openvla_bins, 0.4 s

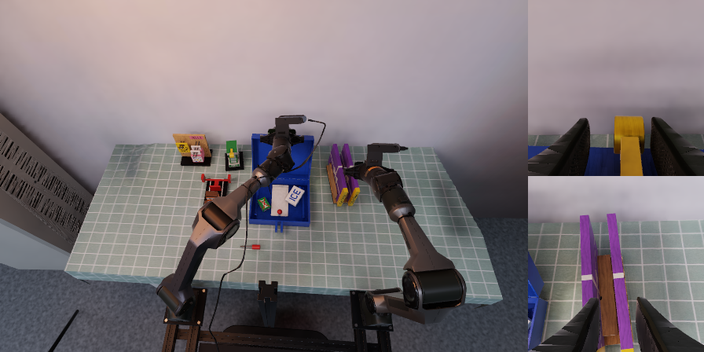R 313 -30 958, 3 -23 97, 100 2 -2, 23. L 62 -159 1048, 4 -50 87, 100 2 -4, 39. Camera 1053, -2 -50 -86

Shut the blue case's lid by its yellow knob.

128 128 128 128 128 128 59 128 128 129 128 128 128 99
